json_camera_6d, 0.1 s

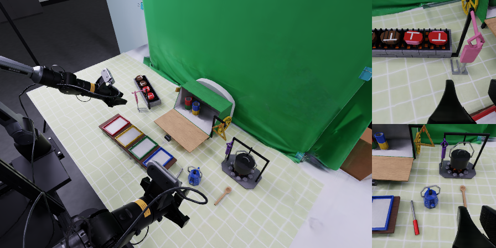R -11 170 512, 58 -8 81, 72 50 -48, 20. L -282 -114 867, 65 15 75, 48 68 -55, 45. Camera 698, 0 -66 -75
{"right": {"position": [-0.011, 0.170, 0.512], "rotation": [0.367, -0.863, -0.346, 0.724, 0.499, -0.476], "gripper": 0.020}, "left": {"position": [-0.282, -0.114, 0.867], "rotation": [0.592, -0.714, -0.374, 0.479, 0.684, -0.550], "gripper": 0.045}}

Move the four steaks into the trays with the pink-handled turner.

{"right": {"position": [-0.014, 0.169, 0.501], "rotation": [0.395, -0.851, -0.348, 0.713, 0.522, -0.468], "gripper": 0.020}, "left": {"position": [-0.271, -0.111, 0.865], "rotation": [0.581, -0.718, -0.384, 0.452, 0.676, -0.582], "gripper": 0.044}}
